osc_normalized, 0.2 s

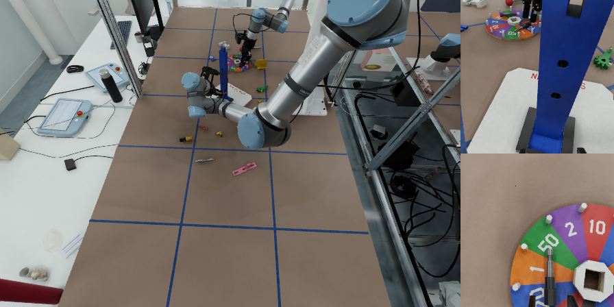R 349 -315 45, 25 7 -96, 26 -97 0, 36. L 493 95 119, -32 -60 -74, -91 42 5, 52. Camera 383 1114 1006, 2 -57 -82, -100 -4 0

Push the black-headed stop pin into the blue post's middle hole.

[0.010, 0.002, -0.034, 0.000, 0.000, 0.000, 0.20, 0.000, 0.000, 0.000, 0.000, 0.000, 0.000, -0.19]
